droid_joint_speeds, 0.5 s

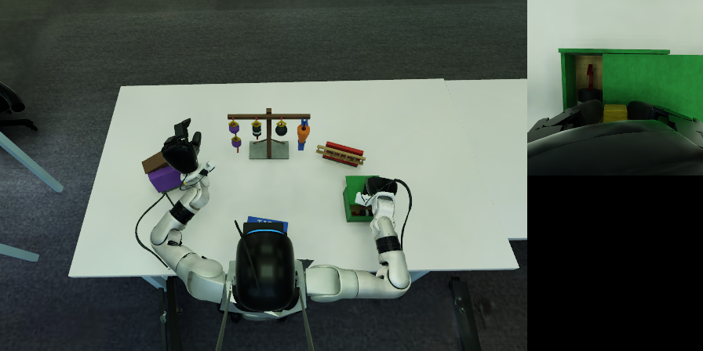R joints 1 -79 0 -5 -15 19 25, 286 -334 66, 1 21 -98, 100 1 2, 21, tips -28 73 127, -28 101 123, -56 44 53. L joints -50 54 -35 -11 -3 49 63, 405 197 302, 96 -27 0, 6 22 97, 47, tips 27 55 123, 31 114 125, 53 41 49. Camera -126 -10 995, 48 1 -88, 0 -100 -2

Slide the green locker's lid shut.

[0.52, 0.00, -0.44, -0.21, 0.04, -0.01, -0.04, 0.91, 0.000, 0.000, 0.000, 0.000, 0.000, 0.000, 0.000, 0.000, 0.000, 0.00, 0.00, 0.00, 0.00, 0.00, 0.00, 0.00, 0.53, 0.000, 0.000, 0.000, 0.000, 0.000, 0.000, 0.000, 0.000, 0.000]
